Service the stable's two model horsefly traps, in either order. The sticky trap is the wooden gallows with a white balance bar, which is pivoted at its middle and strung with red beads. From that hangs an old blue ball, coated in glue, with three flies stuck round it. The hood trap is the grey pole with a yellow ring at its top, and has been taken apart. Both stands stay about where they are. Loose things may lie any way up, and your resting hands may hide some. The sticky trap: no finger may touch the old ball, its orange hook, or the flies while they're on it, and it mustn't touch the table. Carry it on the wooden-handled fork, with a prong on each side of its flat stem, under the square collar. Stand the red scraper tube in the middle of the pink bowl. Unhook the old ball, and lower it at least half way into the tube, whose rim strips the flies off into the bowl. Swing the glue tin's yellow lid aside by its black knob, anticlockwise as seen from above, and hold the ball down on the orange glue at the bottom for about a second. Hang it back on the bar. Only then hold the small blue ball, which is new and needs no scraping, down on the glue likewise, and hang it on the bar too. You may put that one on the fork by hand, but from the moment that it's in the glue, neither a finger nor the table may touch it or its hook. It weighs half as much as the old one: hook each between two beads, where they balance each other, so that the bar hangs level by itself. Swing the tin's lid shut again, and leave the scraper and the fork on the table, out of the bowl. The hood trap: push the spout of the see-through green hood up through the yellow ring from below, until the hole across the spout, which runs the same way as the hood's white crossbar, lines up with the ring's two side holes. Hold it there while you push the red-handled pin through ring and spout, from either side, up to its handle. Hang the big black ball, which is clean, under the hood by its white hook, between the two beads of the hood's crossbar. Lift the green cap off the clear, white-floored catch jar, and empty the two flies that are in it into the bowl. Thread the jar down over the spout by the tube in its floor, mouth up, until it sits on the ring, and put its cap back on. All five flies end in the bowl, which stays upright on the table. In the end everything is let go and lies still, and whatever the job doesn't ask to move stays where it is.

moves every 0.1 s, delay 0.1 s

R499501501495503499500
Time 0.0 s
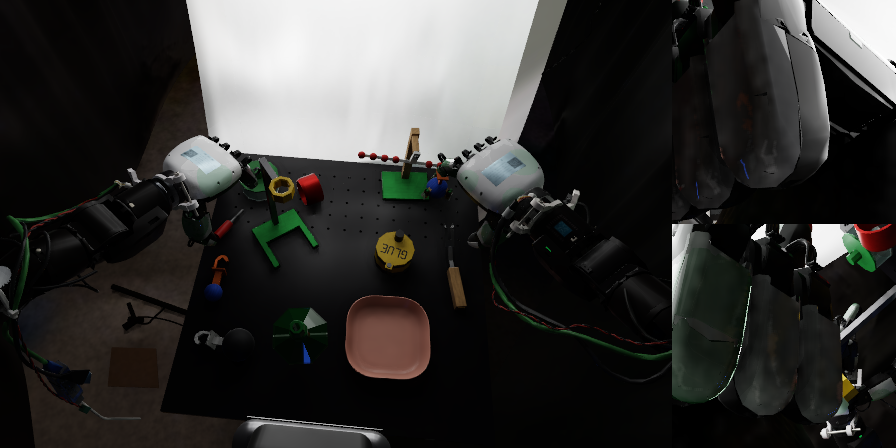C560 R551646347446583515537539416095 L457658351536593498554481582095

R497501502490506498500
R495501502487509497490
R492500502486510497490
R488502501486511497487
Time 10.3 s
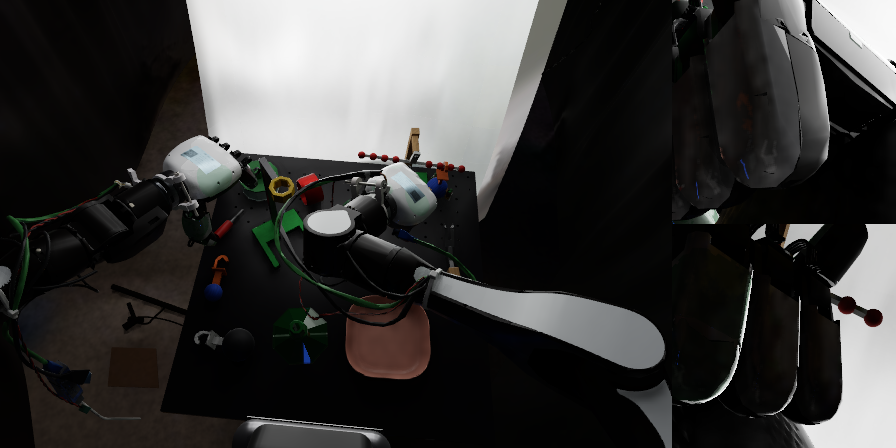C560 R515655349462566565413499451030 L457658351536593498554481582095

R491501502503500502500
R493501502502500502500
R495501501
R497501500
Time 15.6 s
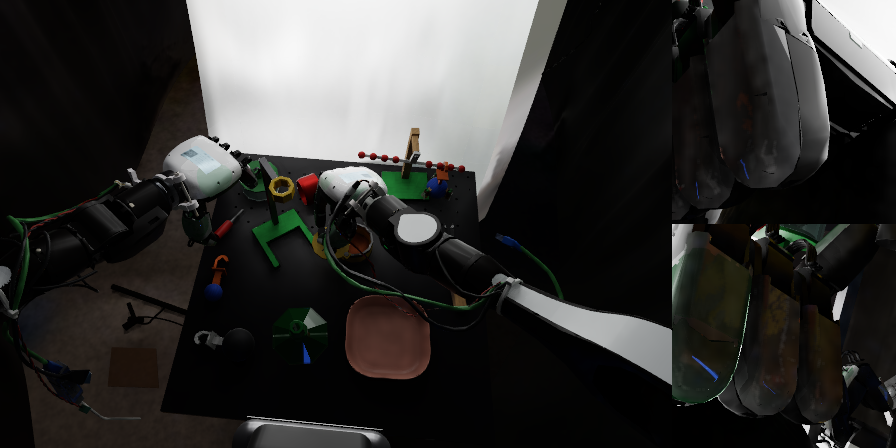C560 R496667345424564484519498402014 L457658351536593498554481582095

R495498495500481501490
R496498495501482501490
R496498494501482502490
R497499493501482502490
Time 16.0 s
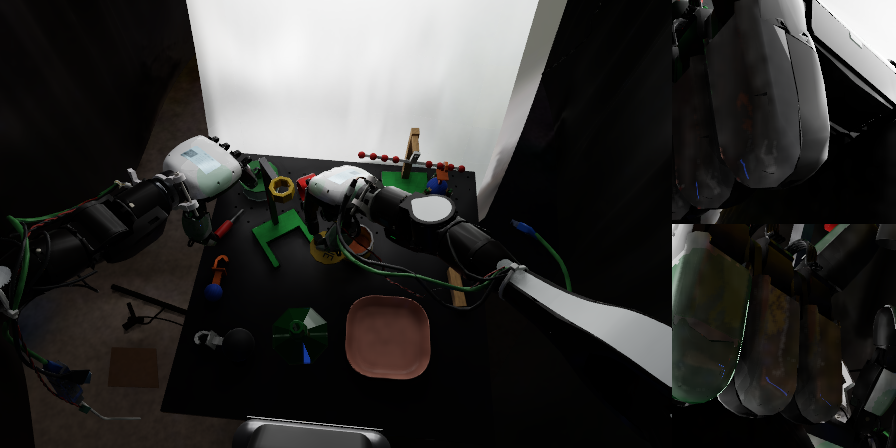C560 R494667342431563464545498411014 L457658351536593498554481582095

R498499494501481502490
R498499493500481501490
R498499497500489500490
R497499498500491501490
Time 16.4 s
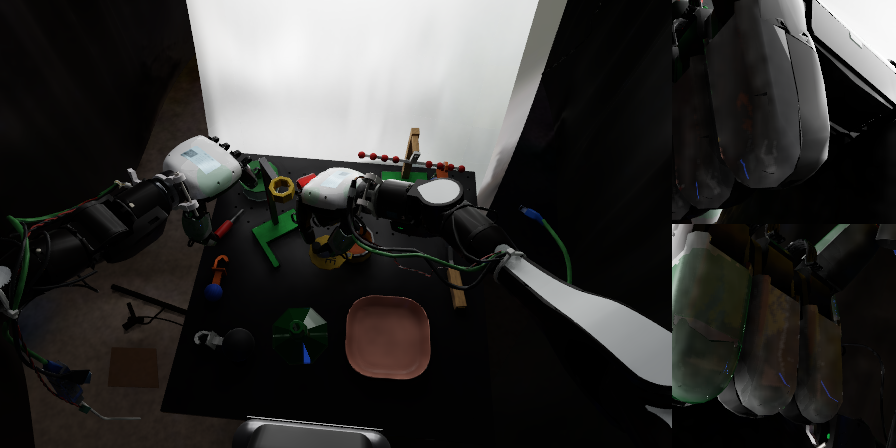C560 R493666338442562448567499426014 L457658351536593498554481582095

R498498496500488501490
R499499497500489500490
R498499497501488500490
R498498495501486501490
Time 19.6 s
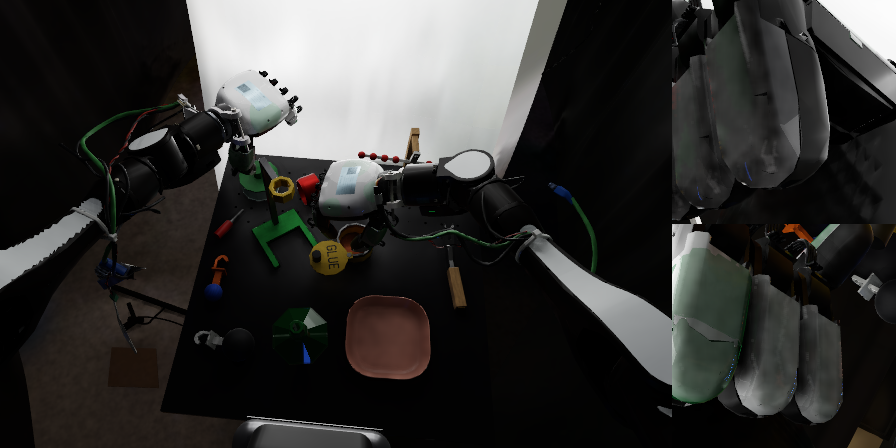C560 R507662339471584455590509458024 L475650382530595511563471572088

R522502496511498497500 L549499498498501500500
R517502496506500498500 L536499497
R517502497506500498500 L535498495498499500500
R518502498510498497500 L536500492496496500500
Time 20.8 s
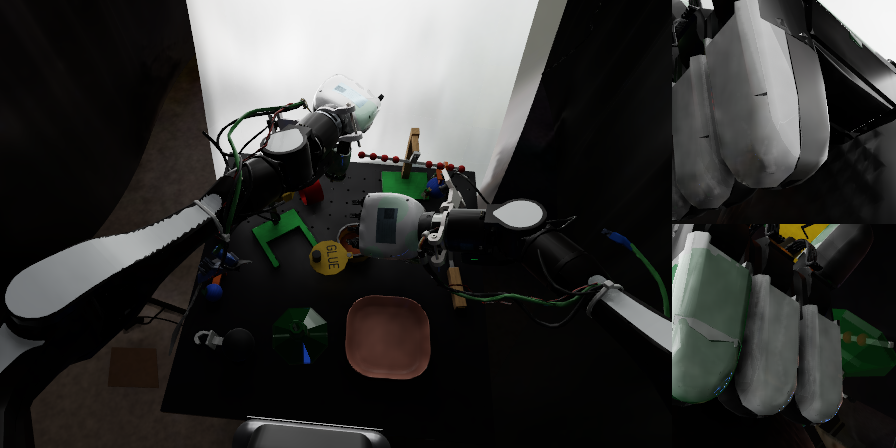C560 R522663336483598494596515476024 L507651377528596505544483588083

R532506491515497495500 L516513495497481499500
R532505491514497495500 L512516495497482499500
R532505492514497495500 L507519495497482500500
R530505492515497495500 L502521496498481500500
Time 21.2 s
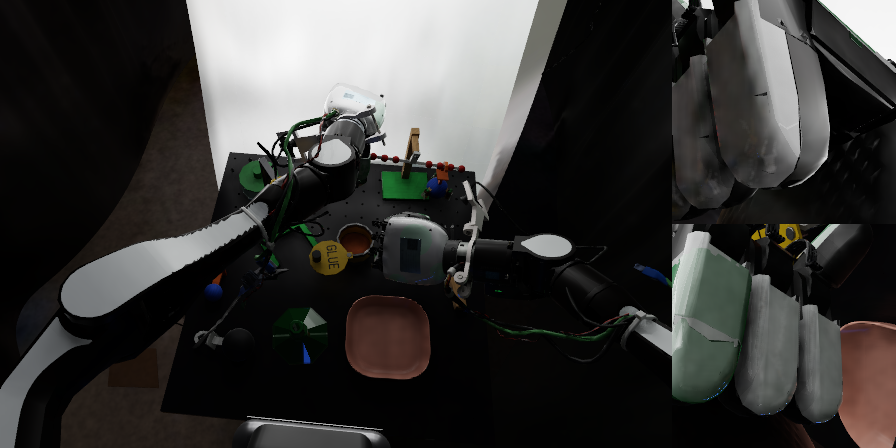C560 R533664335490597521598513487024 L511655376529595509514487598080

R530506491514497495500 L500521496499481499500
R529507490513496495500 L496521496499481500500
R529507491514496494500 L493520497499481500500
R529507492514497494500 L489518498500482499500
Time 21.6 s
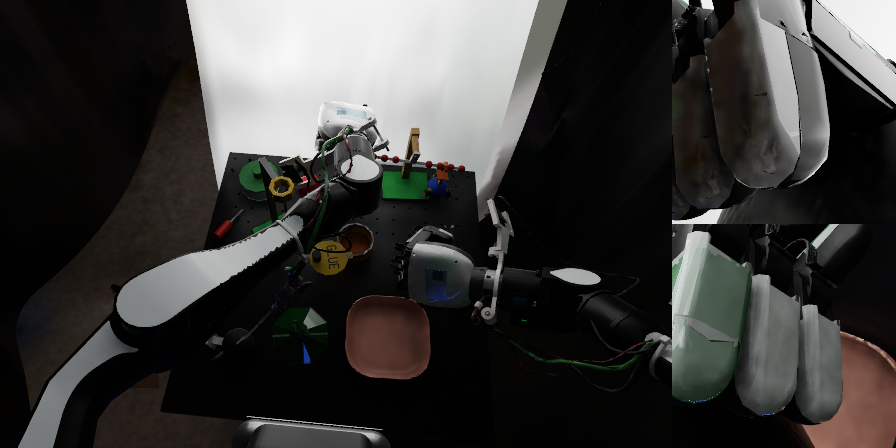C560 R542665333494590543600508496024 L507663376527595516486488598080

R526506492512497495500 L488515498501484500500
R520506493508497497500 L490511498500488501500
R515505495506498498500 L492507499500491500500
R513504497505499498500 L494505499501493499500
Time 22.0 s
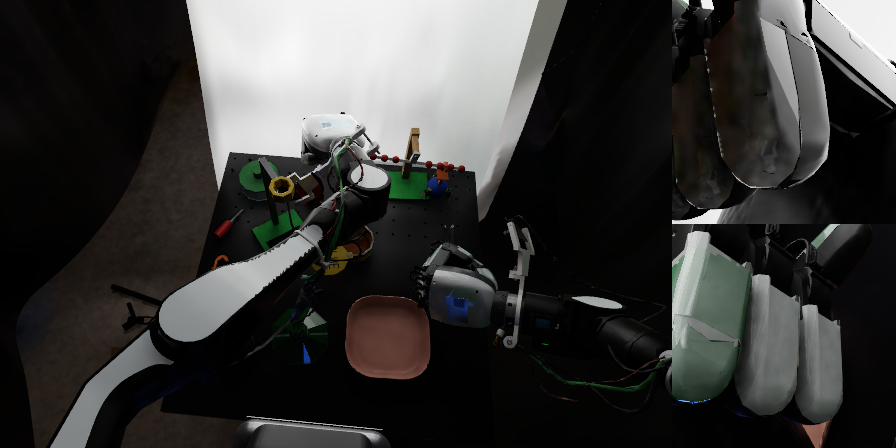C560 R548666331495584555600505502024 L502667376524595521470487595080

R510504497504499498500 L493504499501494500500
R508503497504499498500 L493504499500495500500
R507502498503499498500 L493504500500495500500
R506503497503499499500 L493503500500495500500
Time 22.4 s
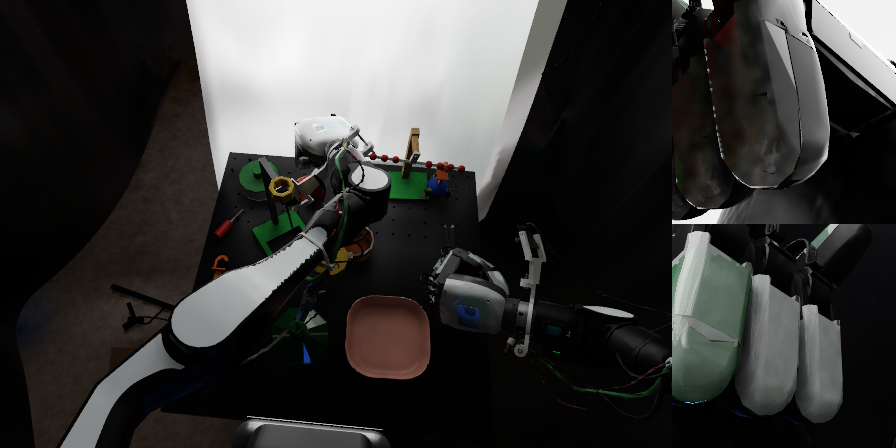C560 R552667330497579561600501504024 L499668376523594524462486591080

R507502498504499499500 L494503500500495500500
R505503498 L497503499500496500500
R502503499 L500502499
L503502498
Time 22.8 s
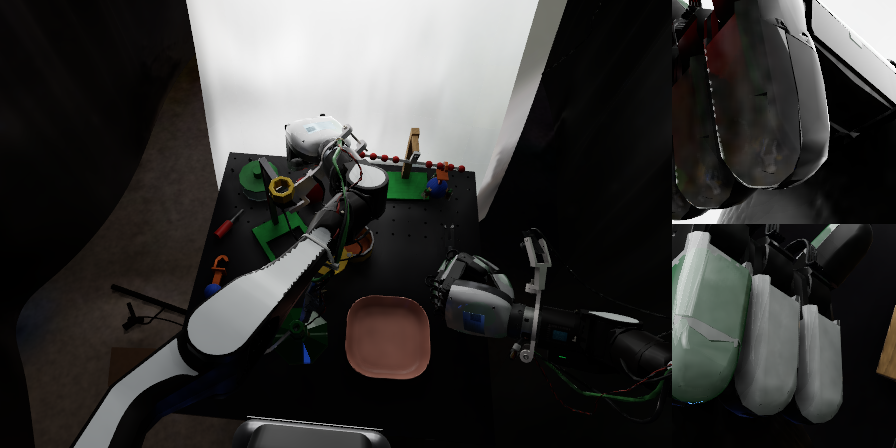C560 R553667330497577563600500505024 L496668377521594525456486589080

L503501498
hold
hold
hold
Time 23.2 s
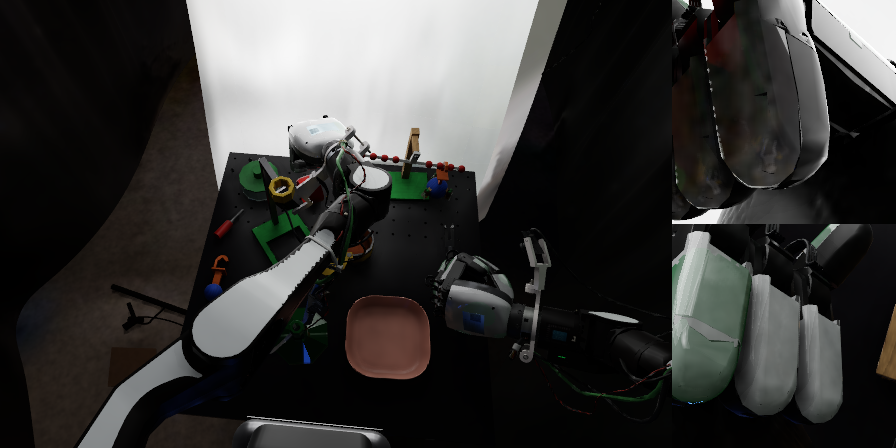C560 R553668330497577563600500505024 L498669376522594525457486589080

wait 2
L494504498
L487507497
L481509496
L478507497
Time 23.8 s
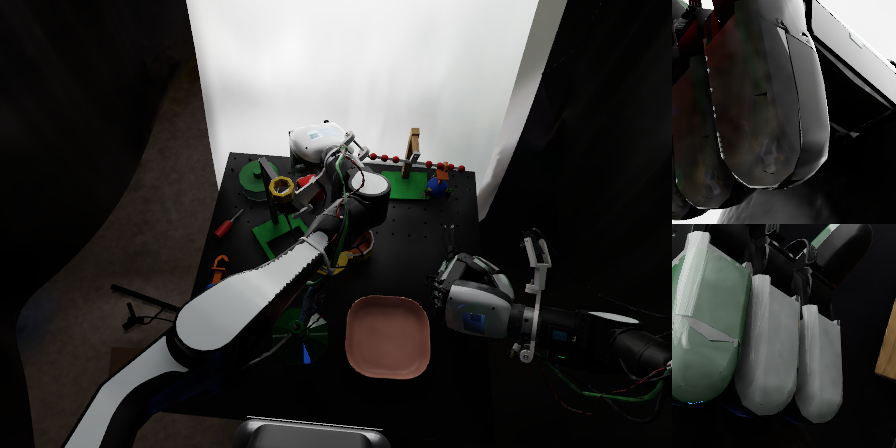C560 R553668330497577563600500505024 L497671374523594524458487590080

L480504498
L485503499
L490502500
L492502500
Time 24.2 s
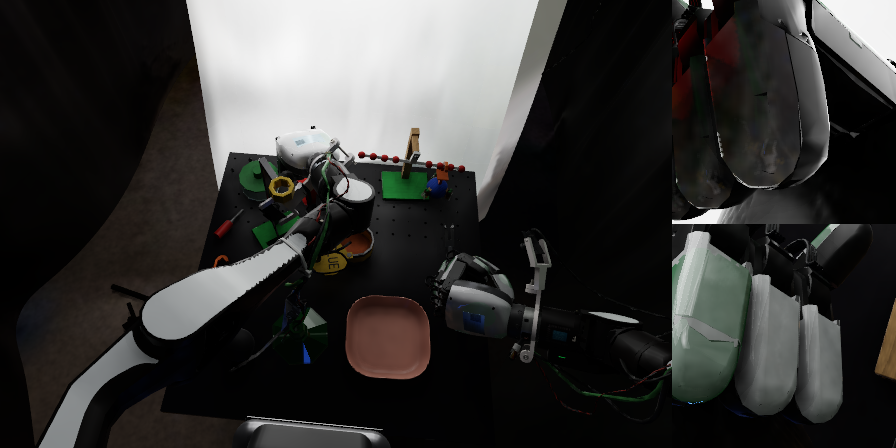C560 R553668330497577563600500505024 L491673373522594524457487589080

L493502498
L492503497
L491503498
L492502500
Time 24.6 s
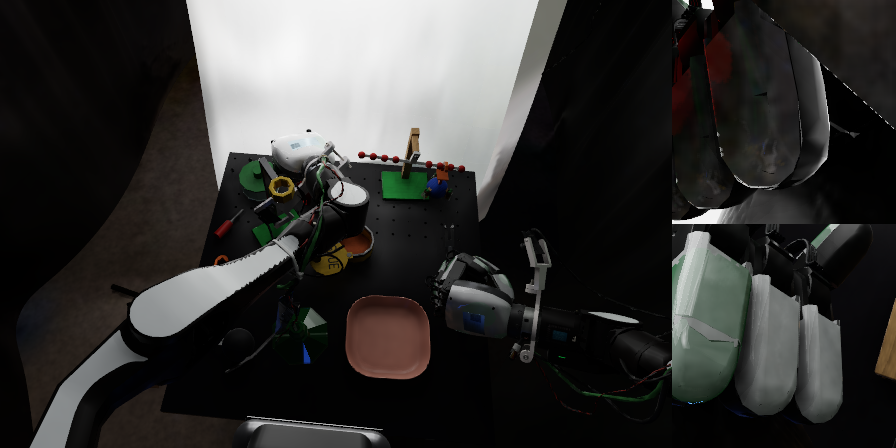C560 R553668330497577563600500505024 L490674372523594524457487589080

L495500501500500500460
L498499500501500500460
L499499500501500500460
L499500500500500500460
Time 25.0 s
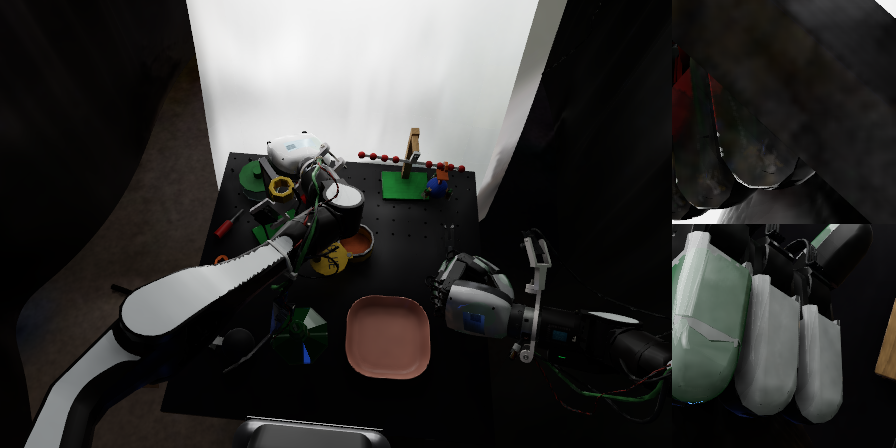C560 R553668330497577563600500505024 L489674372523594525457487589053

L499500501500500500460
L499499501500500500460
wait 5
R511500501501500500500 L508495503
R521501503502500501500 L515490505
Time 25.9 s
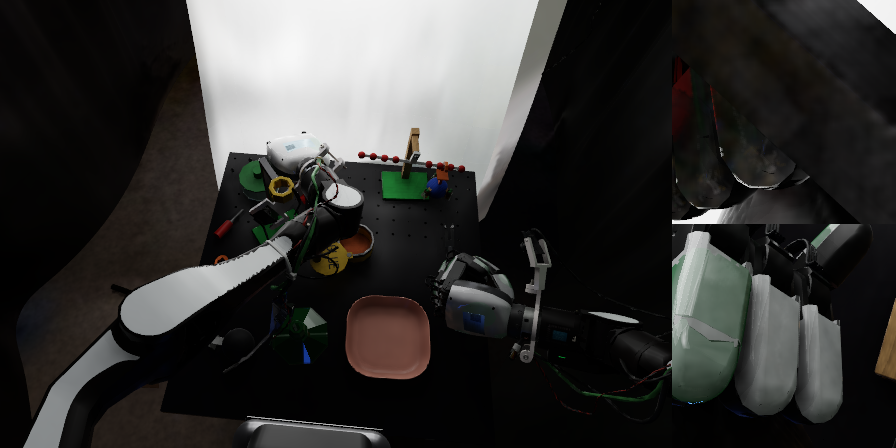C560 R554667330496577564600501505024 L488674373522594525457487589053

R518502503 L522486506502499500490
R508502502 L533484504503500500490
L537487492508500504490
L538489482513500506490
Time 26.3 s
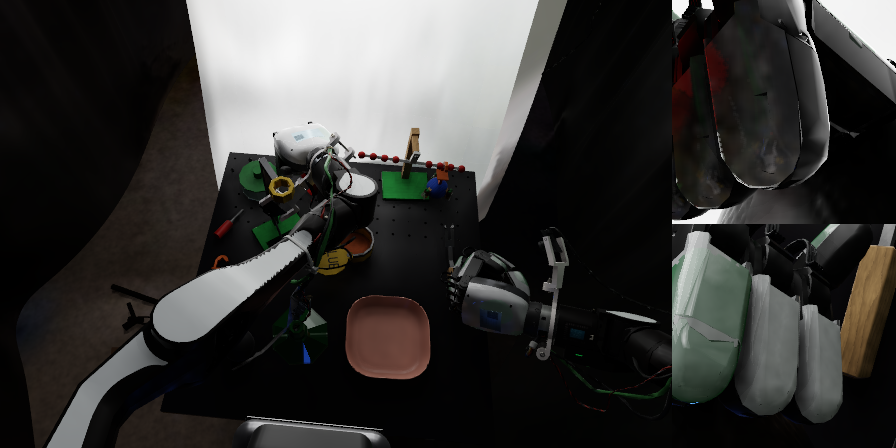C560 R560667331497576565600501504024 L493670375519594529454483587053

L533488471513502509490
L526487466511504511490
L516491477506504507490
L508490479505506508490
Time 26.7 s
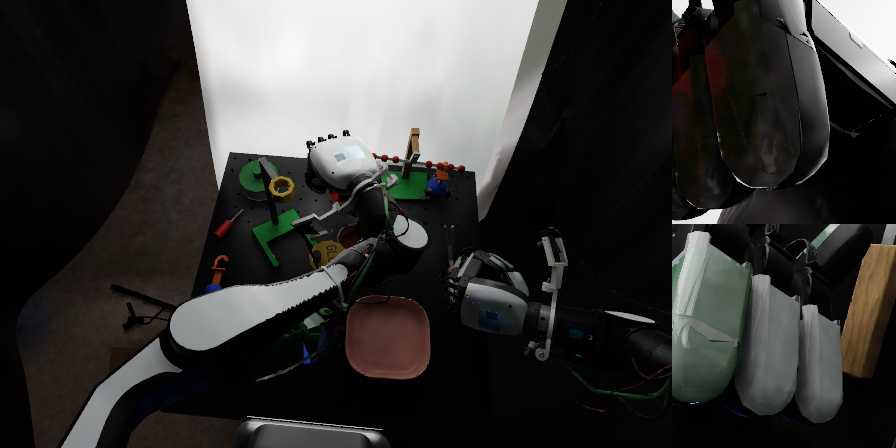C560 R559668331497576565600501504024 L506664364510589544462463584053

L502484477507508513490
L503485472506511514490
L506491471504514513490
L505495471503515513490
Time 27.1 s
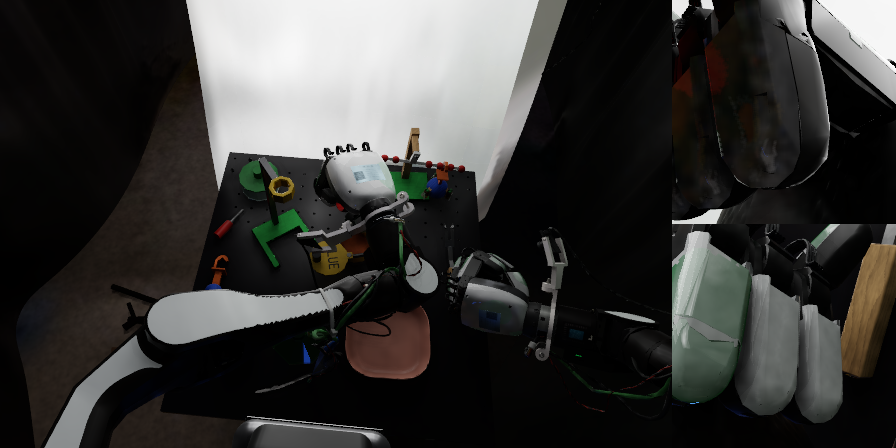C560 R559668331497576565600501504024 L508657355500586552482449584053

L502499471502514514490
L502499471502513514490
L504499471502514514490
L505500470501514514490
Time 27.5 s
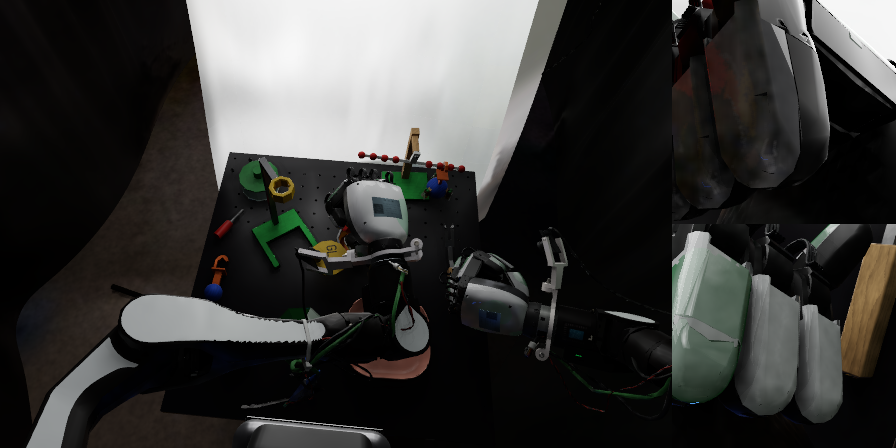C560 R559668331497576565600501504024 L509657344492583556510445583053

L506501470501514514490
L507502471501514514490
L507503471501514514490
L507505471501514514490
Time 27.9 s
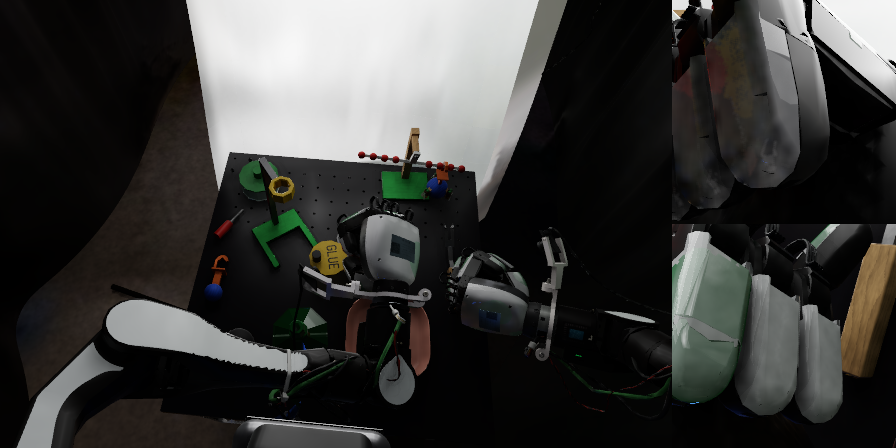C560 R559668331497576565600501504024 L511656333485579560536448578053

L508506472501514514490
L508507473500515514490
L509507474500515514490
L508506476500515514490
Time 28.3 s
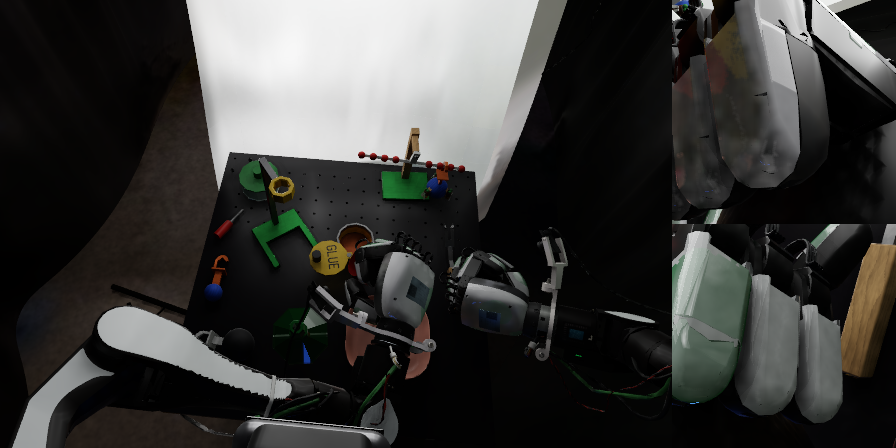C560 R559668331497576565600501504024 L514658324482575564557455569053

L509506477499514514490
L509506478499514514490
L510506479499515513490
L506504487499510507490
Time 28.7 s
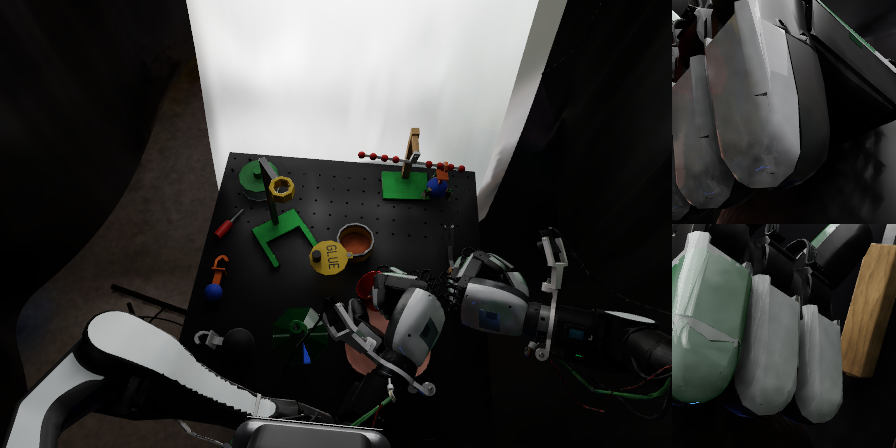C560 R559668331497576565600501504024 L518661314479570568579472554053

L505504489499508506490
L504503489500509508490
L506503488500509508490
L504502492500506505490
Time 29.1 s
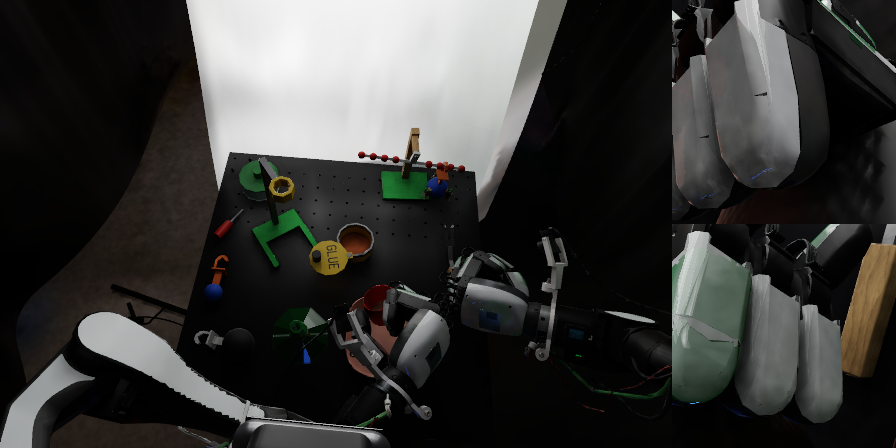C560 R559668331497576565600501504024 L520663310480569570588480544053

L503502494500505504490
L503502495500505504490
L504502494500505504490
L503502493500505505490
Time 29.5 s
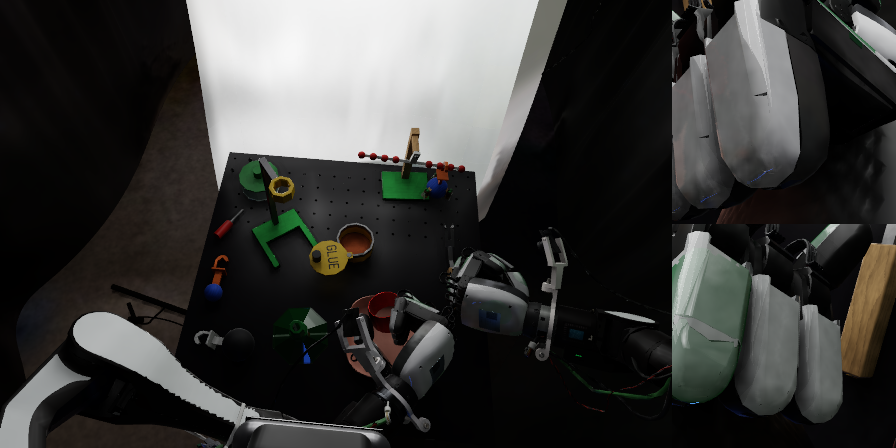C560 R559668331497576565600501504024 L521663308481568571591485538053

L504502492500505505490
L504502493499505504490
L502500497499503502490
L500499499
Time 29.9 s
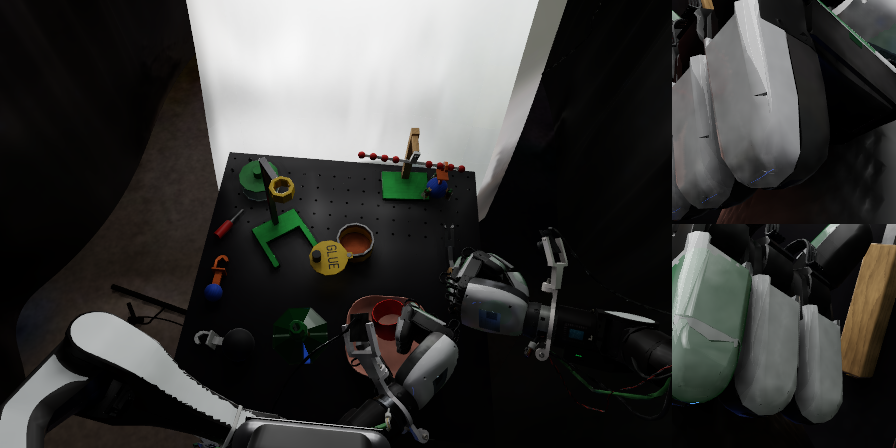C560 R559668331497576565600501504024 L522664306481567571594491533053

hold
hold
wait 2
L500507500501501501490
L500513501501502502490
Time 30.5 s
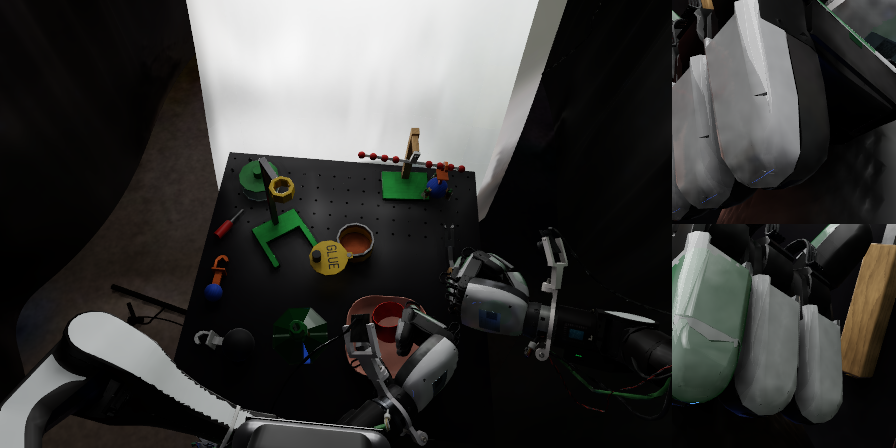C560 R559668331497576565600501504024 L522665305482567572594491532053

L500512501
L499512500
L501510499499501501490
L501509500
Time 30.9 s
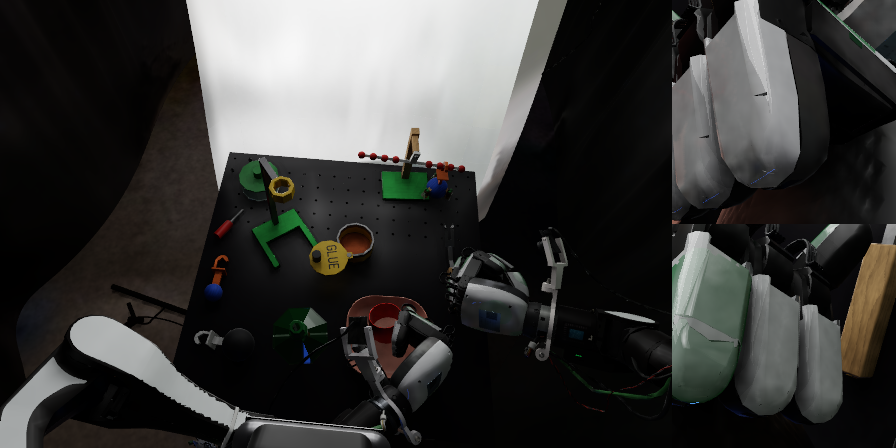C560 R559668331497576565600501504024 L521669306481566573595494531053

L501509500500501501490
L501506500
L501506500
L501507500
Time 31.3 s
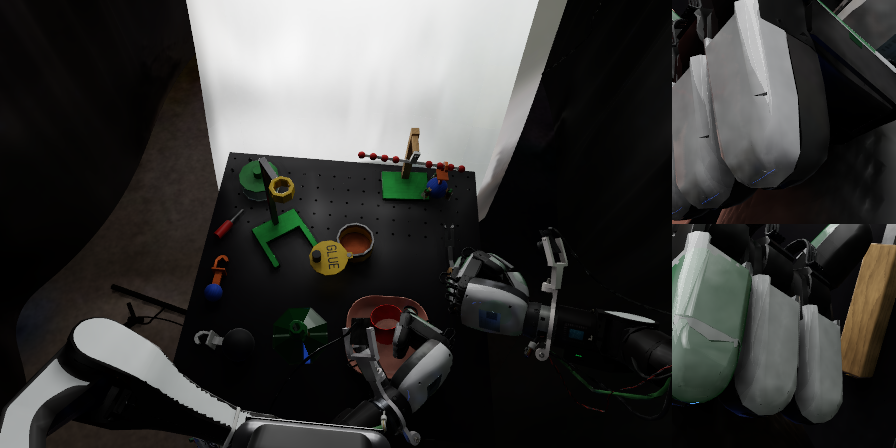C560 R559668331497576565600501504024 L522671306481566573595494530053

L501508499
L501506499500501501519
L502503499500501501519
L501501500499500500516
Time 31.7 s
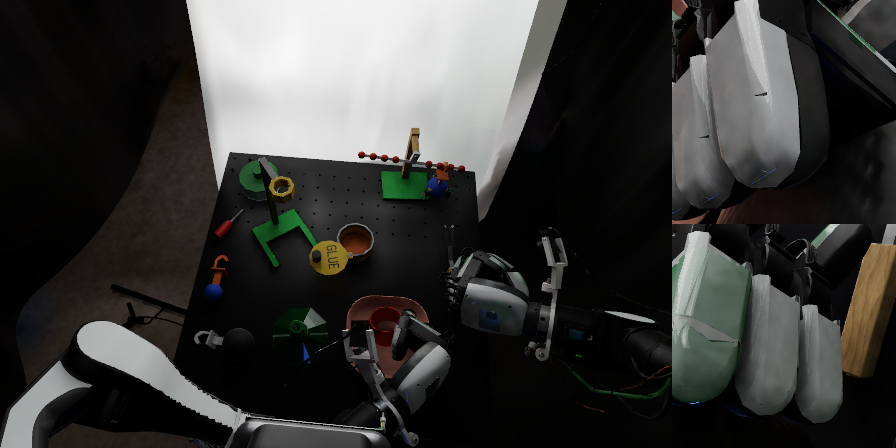C560 R559668331497576565600501504024 L522673306481566573595495529055

L501501500499500500510
L501501499500500500508
L501501500500500500506
L500501500499500500505
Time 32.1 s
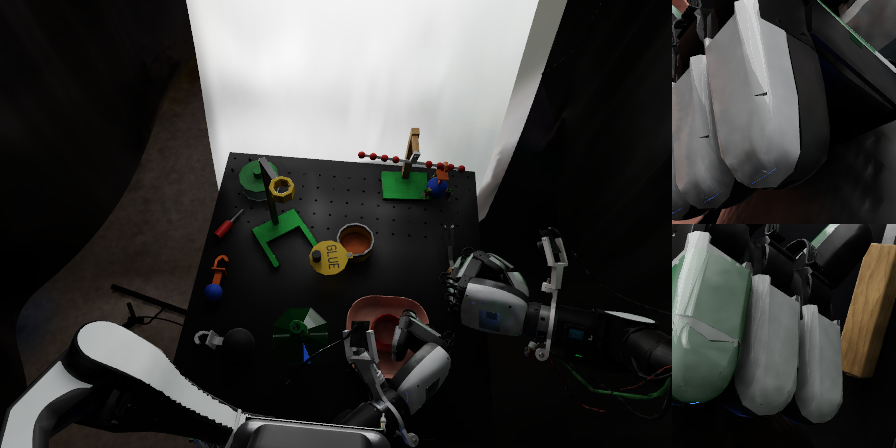C560 R559668331497576565600501504025 L522673306481566573596495529062

L500500500499500500505
L500500500500500500505
L500500500500500500505
hold
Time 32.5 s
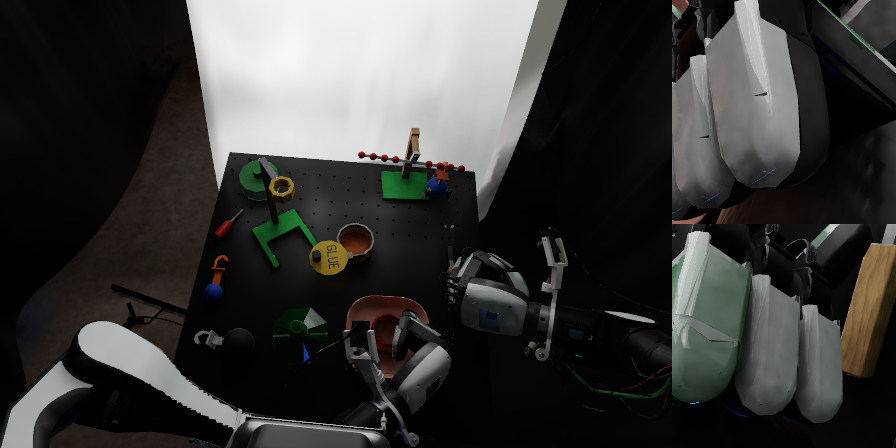C560 R559668331497576565600501504025 L522673306481566573595495529063

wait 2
L501490496
L502480492
L499468497502500497500
L494463504503500495500
L492475507503499497500
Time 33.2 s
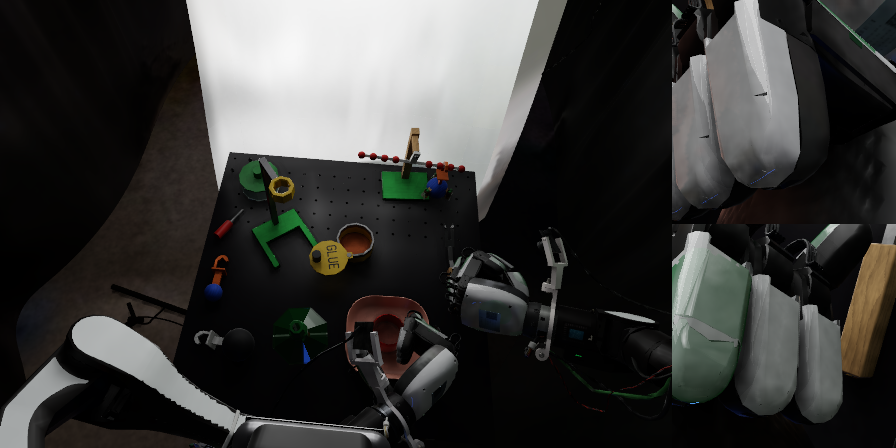C560 R559668331497576565600501504025 L522666304483566573596494529063

R493499498500500499513 L487479514503499497500
R486498497499499499513 L484477519503499496500
R482496496499498499511 L479473524505499496500
R489496499500499499508 L485480518504499497500
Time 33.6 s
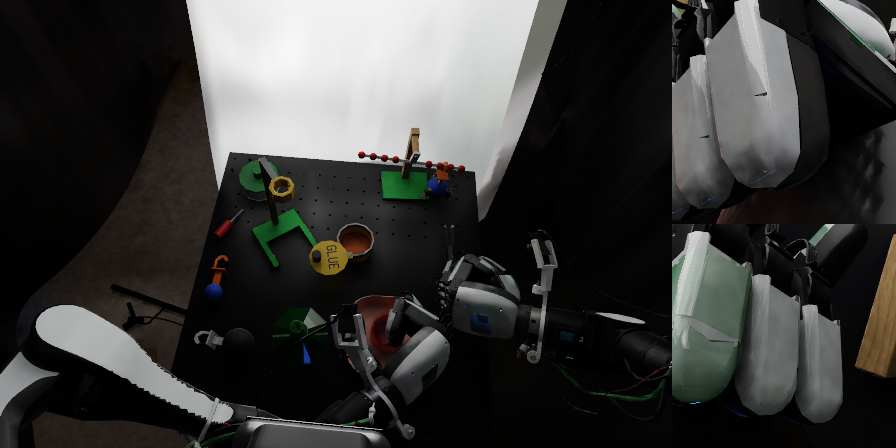C560 R555668330496577564600501506031 L519657308486564575595487528063

R498496501500501500506 L483482518503498497500
R503498502500501500505 L482478521503499496500
R504499502500501499505 L481473523505499496500
R503499501500501499505 L483479519505498498500
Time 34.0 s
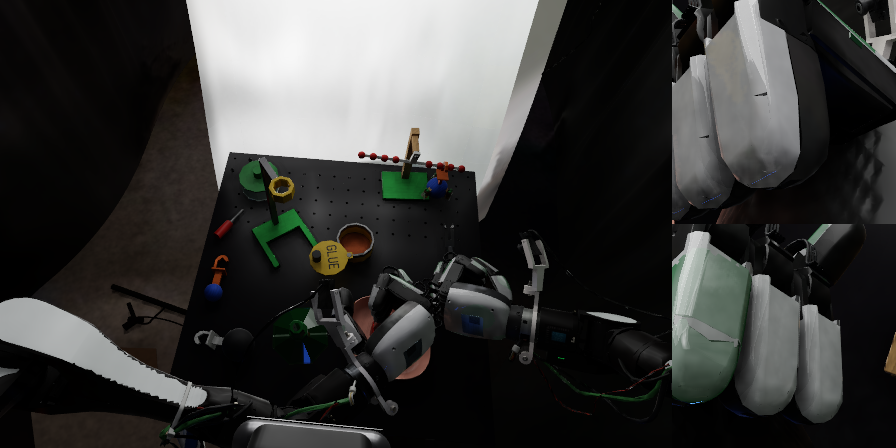C560 R552668329495577563600501507033 L514649315490562578594480528063

R502499501501500500505 L483481519504498498500
R502499501501500500505 L483477520503499496500
R501500500500500500505 L481472523504499495500
R500500500500500500505 L483479519504498497500
